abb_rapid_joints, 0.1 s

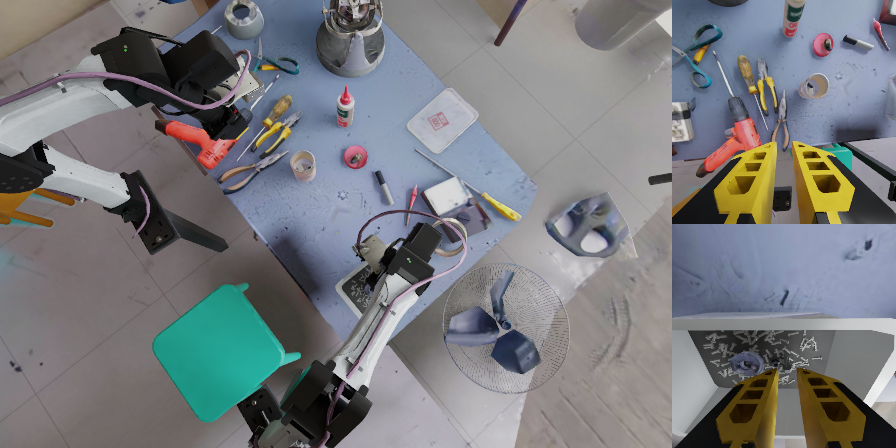R joints 20 127 104 -67 0 -76, 402 -163 46, 0 0 -100, 99 10 0, 18. L joints -9 83 84 -72 1 -13, 305 260 219, 32 -7 -95, 6 -99 9, 15. Camera 279 -132 903, 11 16 -98, 83 -56 0
T_ROB_R: MoveAbsJ [20.0,127.5,104.0,-66.8,-0.1,-75.8], vmax, fine, tool0;
T_ROB_R: g_MoveTo 18.3;
T_ROB_L: MoveAbsJ [-8.7,83.3,84.2,-72.2,1.3,-12.9], vmax, fine, tool0;
T_ROB_L: g_MoveTo 15.5;

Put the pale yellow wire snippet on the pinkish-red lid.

T_ROB_R: MoveAbsJ [20.0,121.5,102.6,-66.8,0.0,-74.5], vmax, fine, tool0;
T_ROB_R: g_MoveTo 17.6;
T_ROB_L: MoveAbsJ [-15.3,89.1,88.9,-72.1,0.8,-19.5], vmax, fine, tool0;
T_ROB_L: g_MoveTo 15.3;
